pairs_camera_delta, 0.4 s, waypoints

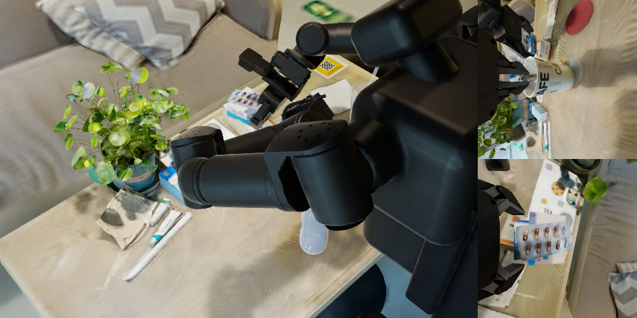R 66 -112 1651, -28 52 81, 56 -59 58, 98. L 63 -37 1466, -51 24 83, -63 56 -54, 16. Camera 1164, 0 -70 -71

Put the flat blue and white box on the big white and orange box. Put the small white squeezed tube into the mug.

R: position x=+0 y=+0 z=+0 grip=+1 | L: position x=-1 y=+10 z=+9 rotation rx=-0.2 ry=-0.1 rz=+0.0 grip=-14
